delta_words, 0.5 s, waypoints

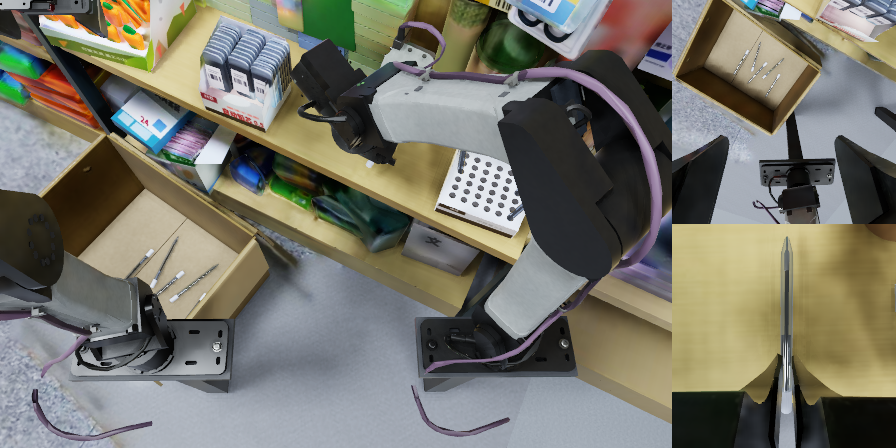R 77 657 415, 33 74 59, 87 0 -49, 7. L -281 399 391, 2 89 46, 100 -2 0, 87. Camera 1154, 1 92 39, 100 -1 0

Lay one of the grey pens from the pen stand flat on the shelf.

R right 4 down 20 away 15 tipnear 3 cw 2 tipright 2 close 7 L right 0
